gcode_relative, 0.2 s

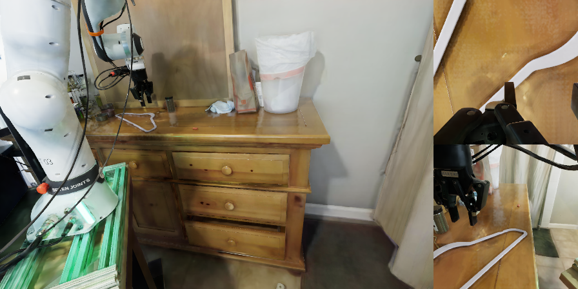R 215 538 91, 1 3 -100, 66 75 3, 47. Camera 230 -579 348, 25 86 -45, 94 -33 -11

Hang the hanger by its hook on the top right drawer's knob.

G91 G1 X-6.7 Y23.8 Z-7.9 A0.0 B0.2 C-3.1 S48.2
